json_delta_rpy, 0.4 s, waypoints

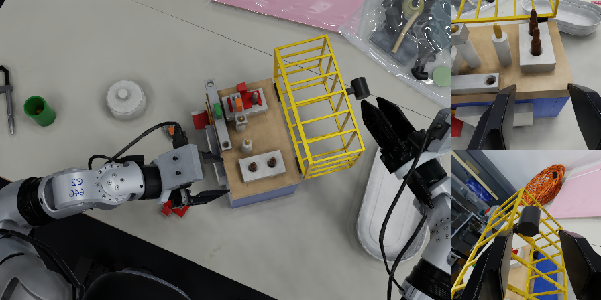R 412 -153 222, 63 77 -8, 56 -52 -64, 39. L 260 19 129, 48 -75 -46, -84 -54 1, 45. Camera 101 -53 940, 24 9 -97, 37 -93 0

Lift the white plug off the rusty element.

{"right": {"position": {"x": 0.0, "y": 0.2, "z": 0.2}, "grip": 0.49}, "left": {"position": {"x": 7.4, "y": -9.0, "z": 4.8}, "rotation": {"roll": 0.5, "pitch": -0.4, "yaw": 2.6}, "grip": 0.55}}
